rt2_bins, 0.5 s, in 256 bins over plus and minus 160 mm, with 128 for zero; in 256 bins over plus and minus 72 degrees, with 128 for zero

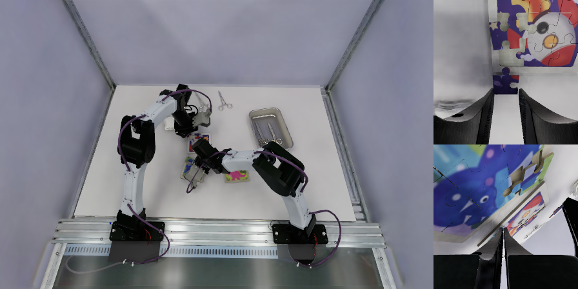R 341 73 15, 47 42 -77, 33 73 60, 0. L 430 161 38, 5 -27 -96, -100 -5 -3, 29. Camera -176 0 942, 52 1 -86, 2 -100 0

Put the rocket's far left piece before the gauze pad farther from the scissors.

0 128 128 128 128 128 128 255 124 177 117 130 132 128 202
